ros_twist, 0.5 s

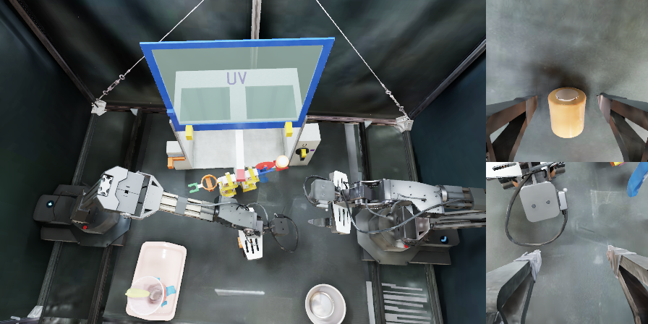R 13 -185 217, 2 57 -82, 100 -3 0, 61. L -53 -19 20, -9 -3 -100, -97 -23 9, 62. Camera -192 -4 1000, 39 2 -92, 6 -100 1

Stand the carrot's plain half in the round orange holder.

right_twist: {linear: {x: 0.000, y: 0.000, z: 0.000}, angular: {x: 0.00, y: 0.00, z: 0.00}}
right_gripper: {position: 0.062}
left_twist: {linear: {x: -0.001, y: -0.001, z: 0.001}, angular: {x: 0.00, y: 0.00, z: 0.00}}
left_gripper: {position: 0.062}
